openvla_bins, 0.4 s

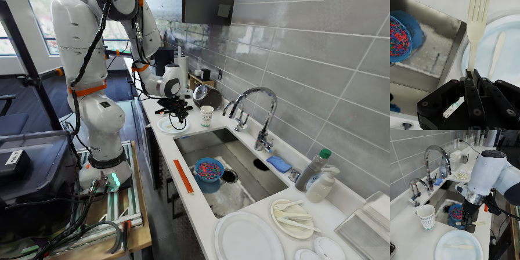R -86 -56 1028, 6 75 65, -70 -44 57, 8. Camera 801, 6 -83 -56

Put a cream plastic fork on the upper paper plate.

104 104 182 129 129 128 0
